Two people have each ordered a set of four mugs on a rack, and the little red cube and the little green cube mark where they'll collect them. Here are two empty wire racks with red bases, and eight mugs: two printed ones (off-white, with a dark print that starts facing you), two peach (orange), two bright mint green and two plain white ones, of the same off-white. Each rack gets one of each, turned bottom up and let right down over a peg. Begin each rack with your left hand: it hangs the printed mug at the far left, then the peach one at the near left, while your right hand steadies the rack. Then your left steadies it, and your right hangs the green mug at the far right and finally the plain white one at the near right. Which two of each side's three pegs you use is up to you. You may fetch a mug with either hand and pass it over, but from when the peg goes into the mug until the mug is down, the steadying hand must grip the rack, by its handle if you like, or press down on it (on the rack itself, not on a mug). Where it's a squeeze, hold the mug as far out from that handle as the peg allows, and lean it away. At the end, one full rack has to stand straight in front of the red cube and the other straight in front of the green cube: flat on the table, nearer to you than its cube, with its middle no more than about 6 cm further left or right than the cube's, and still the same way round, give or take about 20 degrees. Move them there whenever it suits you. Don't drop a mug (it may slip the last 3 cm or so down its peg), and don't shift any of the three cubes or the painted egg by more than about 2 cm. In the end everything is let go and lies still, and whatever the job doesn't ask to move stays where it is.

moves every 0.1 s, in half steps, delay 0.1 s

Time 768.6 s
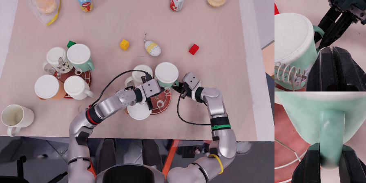C575 R543696307433561542561512578015e572658242 L529674296586540533535502406002e453666259

R495504507510498500490 L487514508494496505500
R497508505508498498490 L487516508493496507500
R499512504507500497490 L487516508493496507500
R499516504507502497490 L488514506494496505500
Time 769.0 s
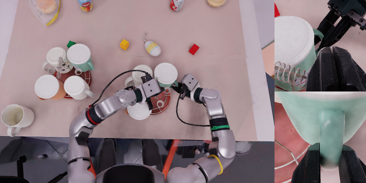C575 R542697307433560544560508580015e572660241 L529674296586540533535502406002e453666259

R501522503 L487514508495494507500
R502524501502502497490 L487512508495494507500
R503528499502500497490 L487514508494494505500
R505526496 L487516508493496507500
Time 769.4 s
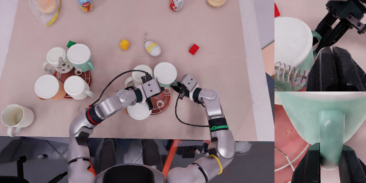C575 R541698309433558547560504580015e572661241 L529674296585540533535503406002e453666259

R503524495 L487516508493496507500
R500500500500500500490 L485516507493496507500
L487514508494496505500
L488514506494496505500
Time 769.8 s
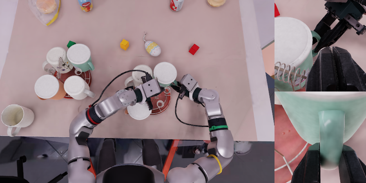C575 R541698309433558547559502581015e572661241 L529674296586540533535503406002e453666259

L487514508494494505500
L487514508494494505500
R500502500500500500518 L487516508494494505500
R500502500500500500518 L485516507493496507500
R501504498500500500514 L485516507493496507500
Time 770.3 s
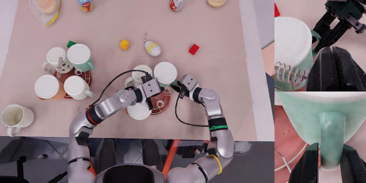C575 R542698309433557548559502581024e572661241 L529674296585540533535503406002e453666259

R499508497 L485516507493496507500
R499506497 L487514508494496505500
R499504497 L487514508494496505500
L487514508494496505500
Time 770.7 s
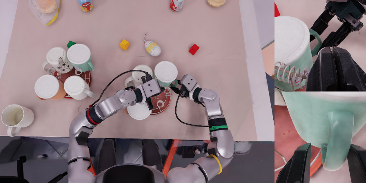C575 R542698309433557548559502581031e572661241 L529674296586540533535503406002e453666259

L488514506493496507500
L485514507493496507500
R508488496 L487514505494496505500
R515472489 L487514508495494507500
R525456481 L482486502497498505500
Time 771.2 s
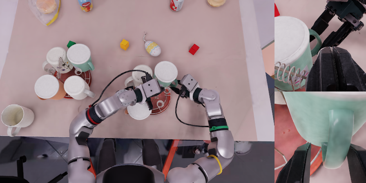C575 R542698309434558548559501581031e572661241 L529674296586540533535503406002e453665259

R528444478 L479456495498500503500
R516450484502500511500 L457448509495496504500
R505458493503500517500 L442442528498492499500
R497464501505502521500 L437436539502490497500
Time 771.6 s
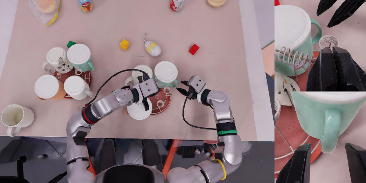C575 R546690306433556548559502581031e575656237 L523672296582547532535501407002e451662259

R501466506505504521500 L434440539501488496500
R500472507505504521500 L433438536499488494500
R499474509507504522500 L431436537499488494500
R498482506504502515500 L456446525502492494500
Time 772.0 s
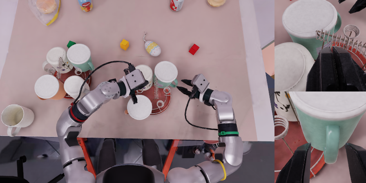C575 R546685306428547550560507580031e575657237 L511667301579549536541500409002e445657258

R498482506504502515500 L452450523502490494500
R500482507505502518500 L441450525501488496500
R499480509506504523500 L424444532501484496500
R501486506503504517500 L451452522502488494500
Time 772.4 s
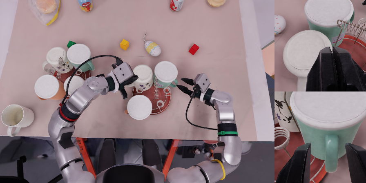C575 R545683307424540552560510580031e575658237 L501663305576551539547498412002e440653257

R501486506504502515523 L448458522502486497500
R501486506503502517523 L437460524500484500500
R503484507504504519512 L418458531499480502500
R502488504504504515500 L445466520501486498500
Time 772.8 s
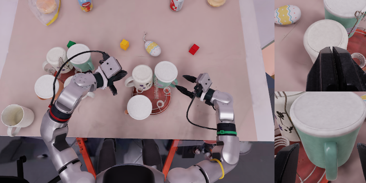C575 R545682308422532554560515579054e574660237 L491661308572554543554496416002e436649255

R503488502503504517500 L444472517500484500537
R502486501504502519500 L434472518499480502537
R502484504504502522500 L416474522498476503523
R503488502504502515500 L444474517500484500500
